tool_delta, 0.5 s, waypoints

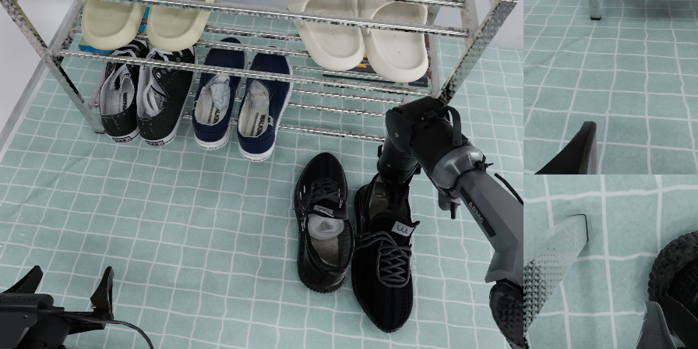R 229 623 308, 8 100 6, -17 7 -98, 44. L -287 578 129, -1 40 92, 100 4 -1, 100. Camera 690, 0 89 46, 100 0 0

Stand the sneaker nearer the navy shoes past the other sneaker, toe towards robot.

R493534423512495484501 L500500500
